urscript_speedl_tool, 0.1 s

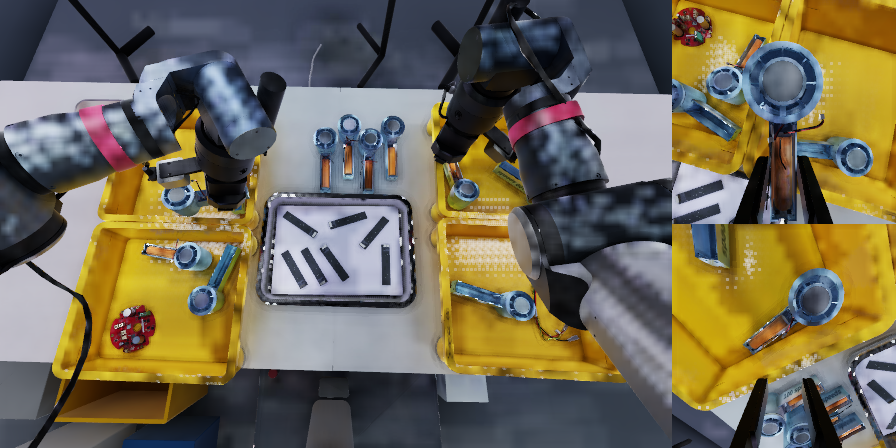R 242 524 322, 1 100 0, -53 0 -85, 33. L -234 507 216, -41 91 -11, -24 1 97, 26. Camera 622, 0 96 28, 100 0 0

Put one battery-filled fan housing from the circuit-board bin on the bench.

speedl(in_tool([0.081, -0.047, -0.008, 0.07, -0.20, 1.83]), a=5) # right
rq_move(74) # right
speedl(in_tool([-0.139, 0.117, -0.058, -0.76, 0.02, 1.51]), a=5) # left
rq_move(255) # left
